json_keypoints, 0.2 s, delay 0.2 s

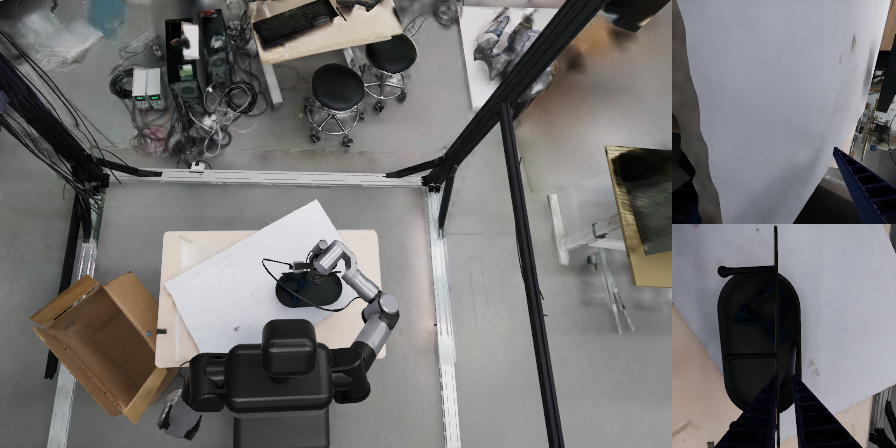R 397 -133 235, -1 26 -97, 100 4 0, 17. L 42 202 -4, 56 -59 -58, 39 -42 82, 102. Camera 13 8 2152, 29 -13 -95, -4 -99 12
{"right": {"points": [398.2, -163.7, 351.1, 377.9, -133.7, 235.2, 415.3, -132.4, 235.0]}, "left": {"points": [-25.0, 273.3, 65.4, 66.2, 176.1, 46.3, 18.5, 227.7, -53.6]}}

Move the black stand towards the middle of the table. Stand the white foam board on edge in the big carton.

{"right": {"points": [399.4, -163.2, 353.1, 388.4, -132.4, 237.3, 408.4, -131.7, 237.3]}, "left": {"points": [-24.9, 273.1, 65.5, 66.5, 175.6, 47.1, 18.5, 227.6, -53.9]}}
